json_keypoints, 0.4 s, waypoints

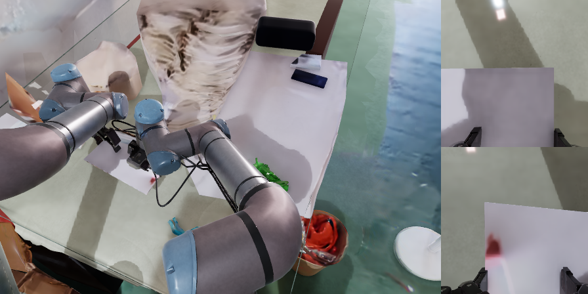R 510 353 67, 3 20 -98, 17 96 20, 87. L 552 526 70, -6 -20 -98, 26 94 -21, 88. Camera 7 -44 953, 59 17 -79, 28 -96 0
{"right": {"points": [506.1, 329.2, 184.3, 500.6, 301.3, 56.0, 519.0, 404.9, 77.6]}, "left": {"points": [558.8, 550.1, 187.0, 565.7, 577.2, 58.5, 537.5, 475.8, 80.6]}}

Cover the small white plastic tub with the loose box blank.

{"right": {"points": [505.6, 324.0, 181.7, 500.3, 296.2, 53.4, 518.6, 399.7, 75.0]}, "left": {"points": [561.1, 554.5, 183.6, 568.0, 581.4, 55.1, 539.6, 480.0, 77.3]}}
